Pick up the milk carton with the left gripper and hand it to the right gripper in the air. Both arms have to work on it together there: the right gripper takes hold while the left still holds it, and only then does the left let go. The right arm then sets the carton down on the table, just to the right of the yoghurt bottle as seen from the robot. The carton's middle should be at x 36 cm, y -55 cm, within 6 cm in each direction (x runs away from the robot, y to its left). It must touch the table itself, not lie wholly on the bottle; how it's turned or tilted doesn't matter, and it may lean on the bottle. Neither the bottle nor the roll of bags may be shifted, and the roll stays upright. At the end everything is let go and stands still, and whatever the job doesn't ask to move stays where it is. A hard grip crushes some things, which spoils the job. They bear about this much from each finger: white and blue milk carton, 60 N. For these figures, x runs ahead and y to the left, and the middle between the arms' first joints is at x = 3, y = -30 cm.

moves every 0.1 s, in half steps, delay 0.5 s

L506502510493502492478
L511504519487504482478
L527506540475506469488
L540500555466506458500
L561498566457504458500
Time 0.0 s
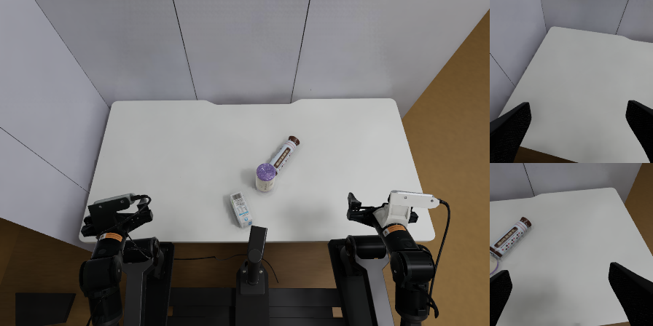C564 R581686316500556583600504498100 L419685309483556581597497523100

L576498574454502460500
L578504565458500470500
L579502551470498478500
L594506550467494484500
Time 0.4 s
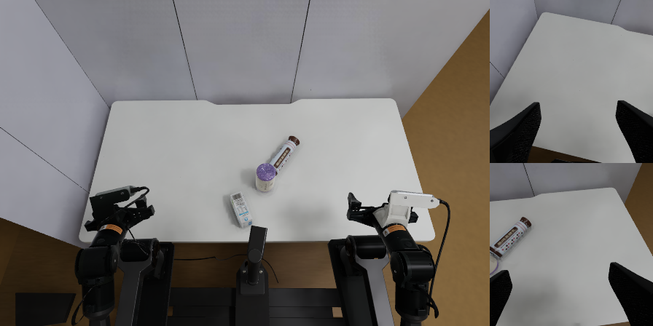C564 R581686316500556583600504498100 L423687313495569572597486520078

L607516547465490493500
L625526542462492496500
L635536523467492502500
L635540512473490505500
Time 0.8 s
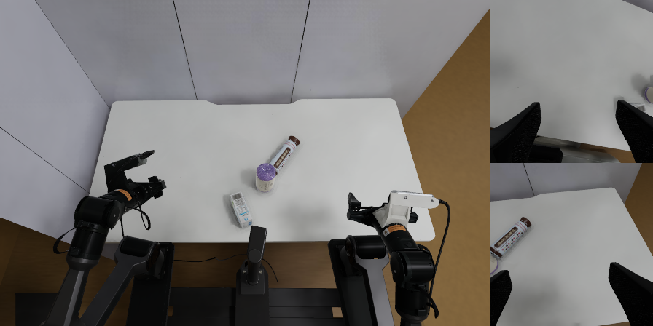C564 R581686316500556583600504498100 L433688322510584554594475522078

L635548496478490508500
L633552487482490510500
L628560473488492513500
L624566466492492515500
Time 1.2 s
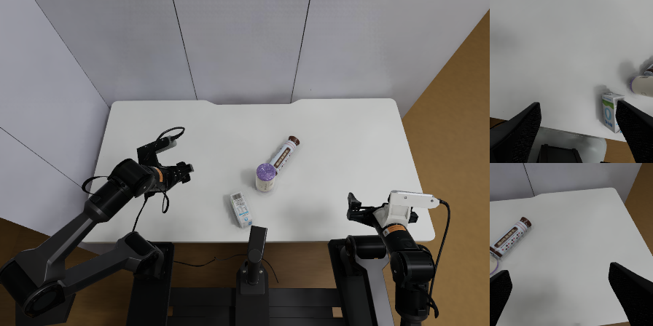C564 R581686316500556583600504498100 L451692329512593535593477529078

L613576456496494514500
L604584452499494514500
L578588458502494511500
L556588470502496509500
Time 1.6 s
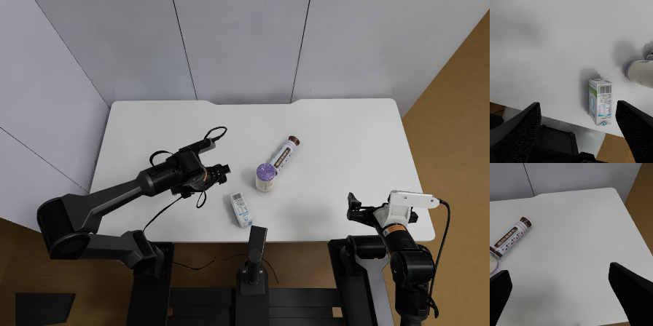C564 R581686316500556583600504498100 L473701328504598521593488535078

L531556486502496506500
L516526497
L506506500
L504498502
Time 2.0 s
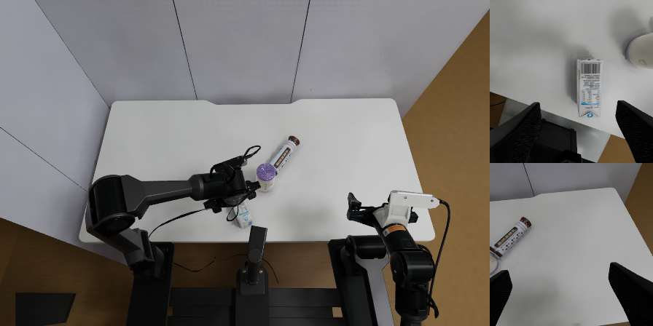C564 R581686316500556583600504498100 L490715320494598517593499538078

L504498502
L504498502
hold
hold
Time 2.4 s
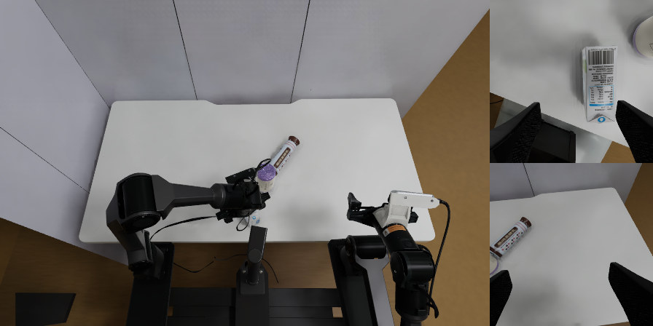C564 R581686316500556583600504498100 L495724317491598517592502540078

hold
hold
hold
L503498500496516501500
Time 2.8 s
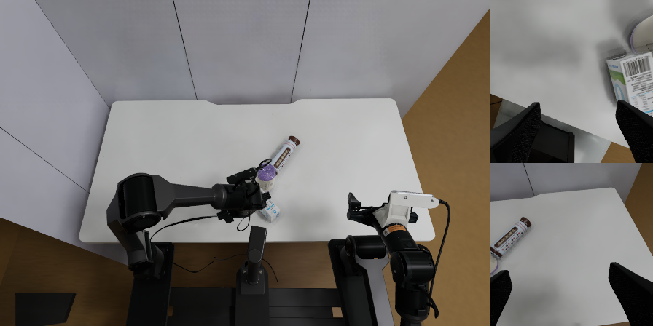C564 R581686316500556583600504498100 L496724317491598518592501540078

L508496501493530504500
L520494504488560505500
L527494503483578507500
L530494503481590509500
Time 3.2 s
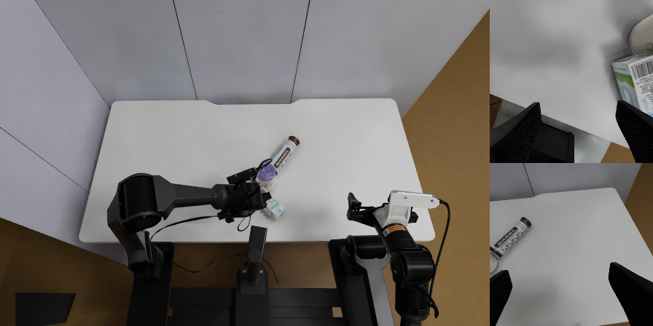C564 R581686316500556583600504498100 L496724317491598518592501540078

L532494504483594507500
L532496504484594506500
L534496505484596506500
L534496505486596505500
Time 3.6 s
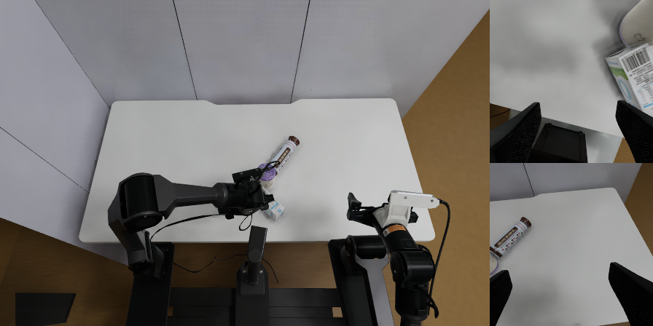C564 R581686316500556583600504498100 L498723318492598517598504520078

L534498505488596505500
L534498505490596504500
L534500505491596505500
L534502505491596505500
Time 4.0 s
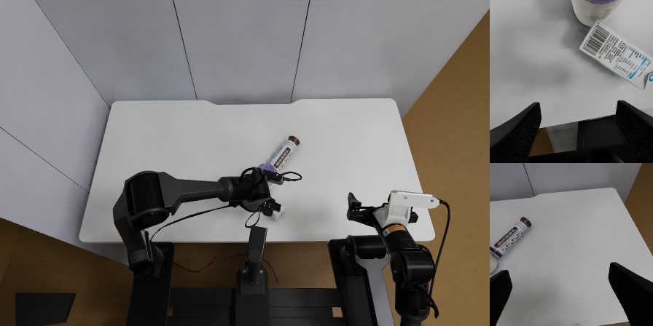C564 R581686316500556583600504498100 L504722320496599511592508462078

L534502505493596504500
L534504505493596504500
L532506506493596504500
L532508506494596505500
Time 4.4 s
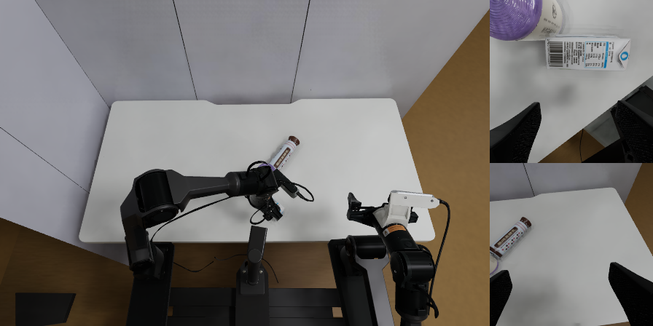C564 R581686316500556583600504498100 L509722321497600507564508424078

L532510506494596505500
L534512505495596507500
L532512504495596507500
L530512501497588505500
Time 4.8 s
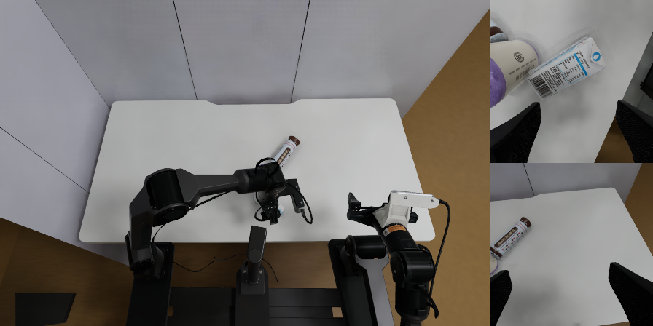C564 R581686316500556583600504498100 L515723322496600505509506401078

L527512498497580505500
L517508495497552503500
L509502495497528500500
L503498497497510500500
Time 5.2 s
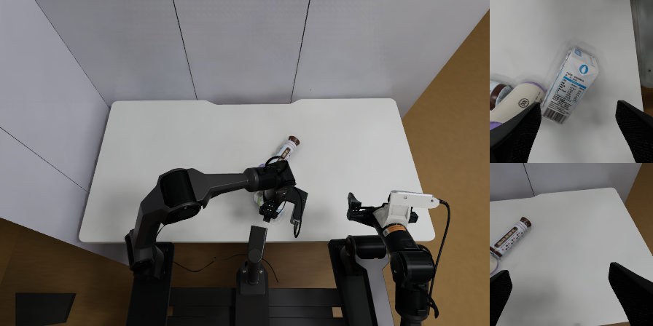C564 R581686316500556583600504498100 L520725324495600505463503407078

L503498497
L503498497
L502498496
hold
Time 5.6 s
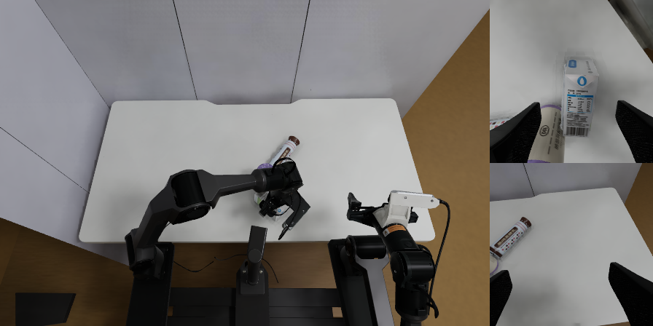C564 R581686316500556583600504498100 L524727324494600506429499429078

hold
hold
hold
hold
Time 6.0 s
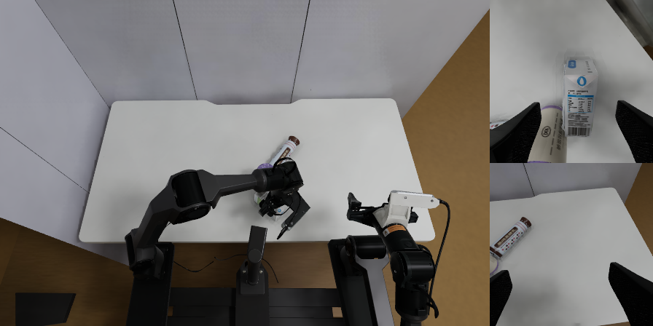C564 R581686316500556583600504498100 L524727324494600506429499430078

hold
hold
L495516504
L490534504
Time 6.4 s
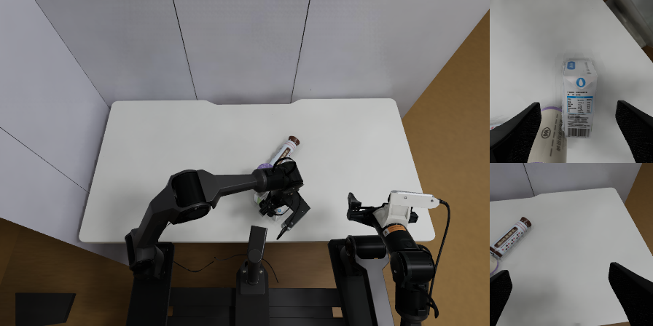C564 R581686316500556583600504498100 L524727324494600505428499430078

L485564508500504503500
L482588510500506503500
L485586510500506503500
L487574509
L494550508
L495534507
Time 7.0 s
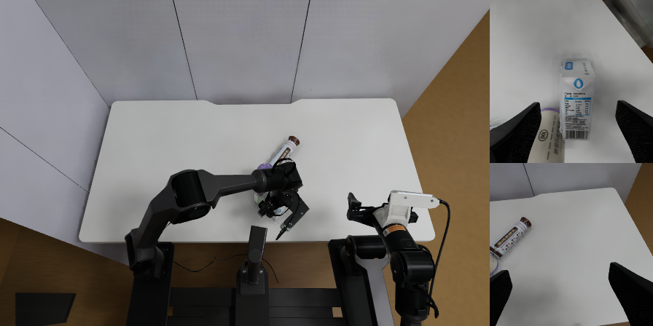C564 R581686316500556583600504498100 L523729323493600504428498430078

L495520507501502502492
L492514507501502502492
L492512507501502502485
L494510508501500502485
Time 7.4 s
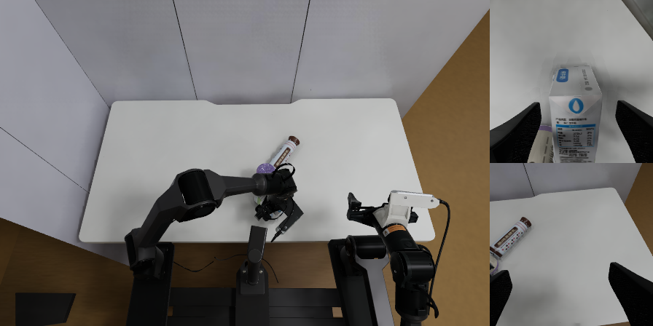C564 R581686316500556583600504498100 L521741324493600503427497432078

L492510507503500503485
L494510505503500503485
L495508504501500502485
L495506504501500502485
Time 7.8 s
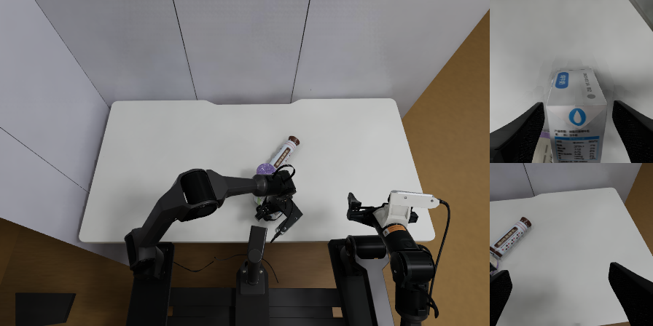C564 R581686316500556583600504498100 L521743324493600503427497432069

L496504501501500502485
L494504500500500503485
L494504500500500503485
L494504500500500503492
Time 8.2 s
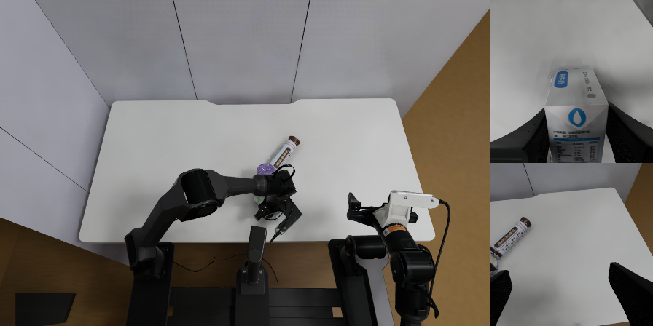C564 R581686316500556583600504498100 L521744324493600503426497432045

L494504500500500503492
L496502498500500503492
L496502498
L496502498
